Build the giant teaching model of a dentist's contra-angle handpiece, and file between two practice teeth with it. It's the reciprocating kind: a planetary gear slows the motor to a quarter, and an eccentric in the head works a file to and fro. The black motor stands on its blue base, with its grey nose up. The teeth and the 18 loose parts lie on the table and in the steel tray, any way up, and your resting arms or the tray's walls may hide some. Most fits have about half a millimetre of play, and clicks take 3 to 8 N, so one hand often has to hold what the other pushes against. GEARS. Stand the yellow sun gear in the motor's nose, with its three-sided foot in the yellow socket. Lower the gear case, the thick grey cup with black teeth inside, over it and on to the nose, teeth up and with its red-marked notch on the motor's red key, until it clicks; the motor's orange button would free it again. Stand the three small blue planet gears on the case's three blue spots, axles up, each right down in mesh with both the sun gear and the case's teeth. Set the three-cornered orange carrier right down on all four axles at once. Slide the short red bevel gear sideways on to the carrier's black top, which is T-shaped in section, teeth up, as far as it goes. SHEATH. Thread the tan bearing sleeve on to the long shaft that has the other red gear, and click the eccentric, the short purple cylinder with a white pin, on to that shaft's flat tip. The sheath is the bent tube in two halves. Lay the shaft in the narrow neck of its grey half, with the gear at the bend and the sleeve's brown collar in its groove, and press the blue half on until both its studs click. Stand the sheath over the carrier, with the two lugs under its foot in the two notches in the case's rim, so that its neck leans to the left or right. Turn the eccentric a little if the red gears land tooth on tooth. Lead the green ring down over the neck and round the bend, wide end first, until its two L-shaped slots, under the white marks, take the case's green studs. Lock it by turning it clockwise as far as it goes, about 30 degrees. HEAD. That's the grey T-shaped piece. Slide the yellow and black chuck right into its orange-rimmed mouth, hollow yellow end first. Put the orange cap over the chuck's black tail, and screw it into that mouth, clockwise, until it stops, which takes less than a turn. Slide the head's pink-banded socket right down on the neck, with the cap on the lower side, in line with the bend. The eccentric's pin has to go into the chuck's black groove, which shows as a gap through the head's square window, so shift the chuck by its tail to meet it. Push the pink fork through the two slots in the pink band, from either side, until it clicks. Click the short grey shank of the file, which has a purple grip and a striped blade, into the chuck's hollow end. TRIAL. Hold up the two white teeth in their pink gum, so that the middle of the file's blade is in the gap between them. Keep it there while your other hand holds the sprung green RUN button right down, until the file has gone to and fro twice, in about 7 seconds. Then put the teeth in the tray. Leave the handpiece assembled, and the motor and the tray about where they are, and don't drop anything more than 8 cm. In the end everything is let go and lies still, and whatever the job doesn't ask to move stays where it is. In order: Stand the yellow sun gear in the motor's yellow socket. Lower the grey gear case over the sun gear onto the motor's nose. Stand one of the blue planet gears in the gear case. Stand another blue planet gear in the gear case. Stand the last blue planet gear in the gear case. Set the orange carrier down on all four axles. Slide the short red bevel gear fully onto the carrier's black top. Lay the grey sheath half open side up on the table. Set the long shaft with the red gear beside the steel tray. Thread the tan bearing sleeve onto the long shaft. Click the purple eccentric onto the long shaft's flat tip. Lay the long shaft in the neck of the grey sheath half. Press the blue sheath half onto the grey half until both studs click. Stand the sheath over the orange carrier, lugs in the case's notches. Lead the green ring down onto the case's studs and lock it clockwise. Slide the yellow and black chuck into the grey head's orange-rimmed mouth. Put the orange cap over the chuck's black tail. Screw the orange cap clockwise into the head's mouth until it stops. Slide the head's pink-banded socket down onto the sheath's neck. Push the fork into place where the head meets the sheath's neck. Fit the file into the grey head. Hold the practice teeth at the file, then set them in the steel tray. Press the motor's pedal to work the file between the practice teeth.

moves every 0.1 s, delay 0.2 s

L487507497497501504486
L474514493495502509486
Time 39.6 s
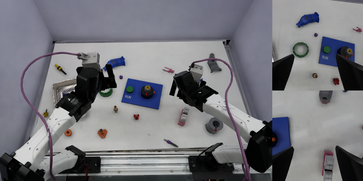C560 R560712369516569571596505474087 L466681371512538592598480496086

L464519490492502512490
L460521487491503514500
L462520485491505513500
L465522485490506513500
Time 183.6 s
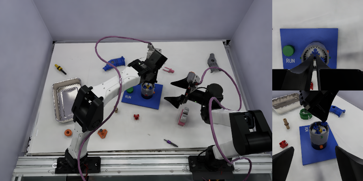C560 R539706368409502541541500591085 L518709387513577563598500479006

hold
L501501499501501500495
L502503498
L502505498
L501505499502501500495
L501504500
L501503500503501499495
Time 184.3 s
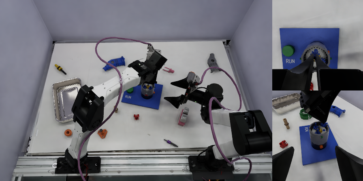C560 R539706368409502541541500591085 L518711387513577563598501480006

L502500500503501498495
L503498500503502498495
L502496501503501498495
L500496501
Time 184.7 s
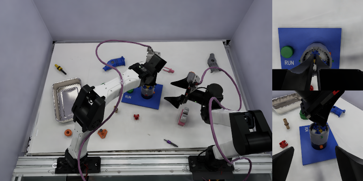C560 R539706368409502541541500591085 L518715387512576564598501480006

L499494501
L499494500
L500493499
L501493499
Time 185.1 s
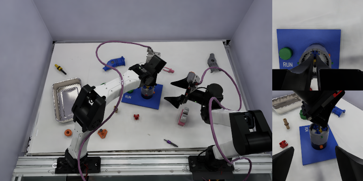C560 R539706368409502541541500591085 L518716388513575564598501480006

L500492499
L500492499
L500492499
L500492499
L500491500
L500492500
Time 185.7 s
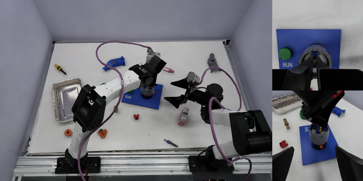C560 R539706368409502541541500591085 L518716388513575564598501480006

L500493500
L501495500
hold
hold
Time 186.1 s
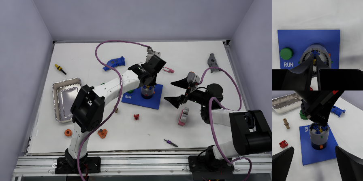C560 R539706368409502541541500591085 L518714388514575565598500479006

L501502500
L501502500
L501502500
L501502500
L501502500
L501502500
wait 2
L501502500
L501502499
L501504499
L501505500
L500507500
L500508500
L500508500
L500508500
L500508500
L500509500
L500508500
L501506500
L501504500
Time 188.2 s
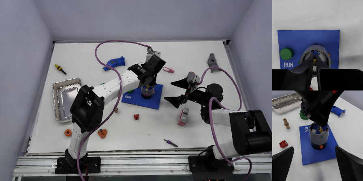C560 R539706368409502541541500591085 L518714388514574566598500479006

L500503500
L500503500
L500502500
hold
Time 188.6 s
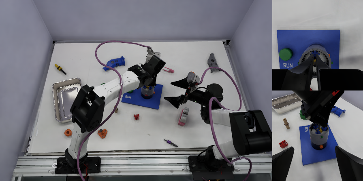C560 R539706368409502541541500591085 L518715388514574565598500479006

hold
L500503500
L499505500
L500504500
L500503500
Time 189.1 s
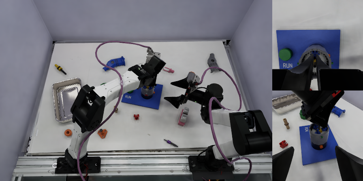C560 R539706368409502541541500591085 L518716388514575565598500479006

L500502500
L499502500
L500502500
L500502500
L500502499
L499502500
L499502500
L500502500
L500502499
L500502500
L500502500
L499502500500500500515
L500502499500500500515
L500502499499500500513
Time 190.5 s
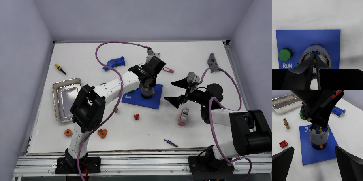C560 R539706368409502541541500591085 L518716388514574565598500479006

L500497500
L500486500
L502476499
L502463498
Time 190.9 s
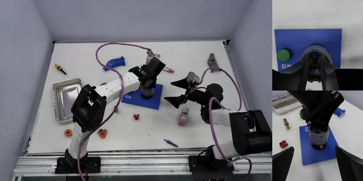C560 R539706368409502541541500591085 L518719387514575565598500479020

L501452499
L498463498
L496478495
L494493493498500502500
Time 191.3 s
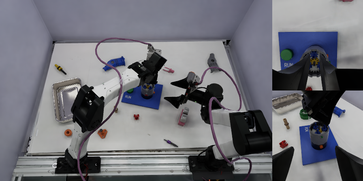C560 R539706368409502541541500591085 L519709389515573566598499479020

L495496493
L497494495
L497494496
L498493496
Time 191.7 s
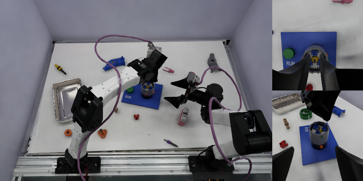C560 R539706368409502541541500591085 L519707388514574566598500479020

L499492498
L500491499
L502490500
L502490501
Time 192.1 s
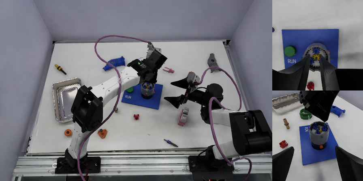C560 R539706368409502541541500591085 L518708387513576564598501479020

L502490501
L502492501
L502493500
L501495500
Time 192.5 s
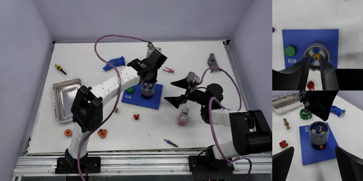C560 R539706368409502541541500591085 L518707387513575564598501479020

L501498500
hold
hold
L501502500
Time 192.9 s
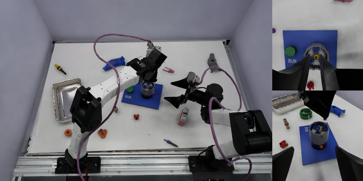C560 R539706368409502541541500591085 L518706387514575565598500479020

L501502500
L501502500
L501502500
L501502500
L501502500
hold
L490505491497508503540
L479508482495515507540
L470511471493522509540
L465510468492526510528
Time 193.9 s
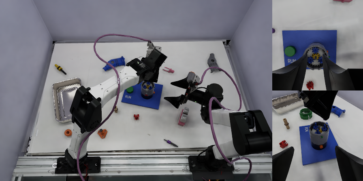C560 R539706368409502541541500591085 L517706386515575564597500477045

L465510468492528510523
L466513468492530509511
L466517465492531509500
L466519462491532509500
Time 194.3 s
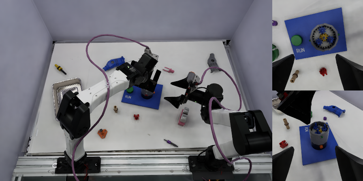C560 R539706368409502541541500591085 L509707376522580556590505457085

L475515473494525506500
L475515472494525505500
L472518468493526505500
L475518471493523505500
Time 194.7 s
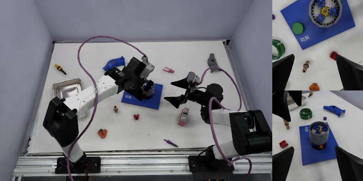C560 R539706368409502541541500591085 L500708367529584546577507437085

L473516469493524503500
L472516467494525502500
L472519466493523502500
L471518464493523501500
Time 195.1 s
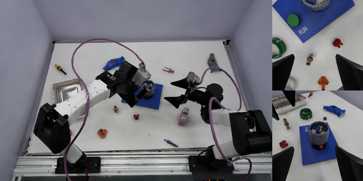C560 R539706368409502541541500591085 L494710360535586537564507423085

L472517463494524500500
L471519461493524500500
L468519458493524499500
L469518457494524497500
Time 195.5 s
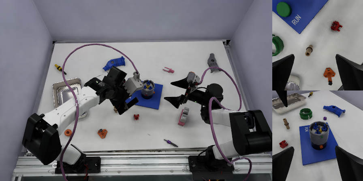C560 R539706368409502541541500591085 L485713352541586529550506413085

L472519459493521496500
L472519457494520495500
L475518458494518494500
L479518460494516494500
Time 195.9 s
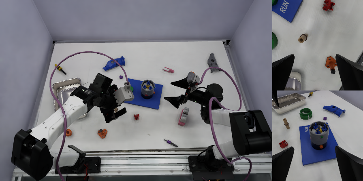C560 R539706368409502541541500591085 L476715343548585523535505407085

L483516462494514494500
L487515466494512494500
L488516468494510494500
L490514470493508495500
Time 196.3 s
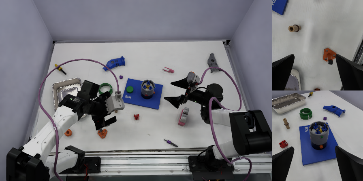C560 R539706368409502541541500591085 L468716336554582520526506404085

L495513474493507495500
L497512476493506496500
L497513477492505496500
L496513477492504496500
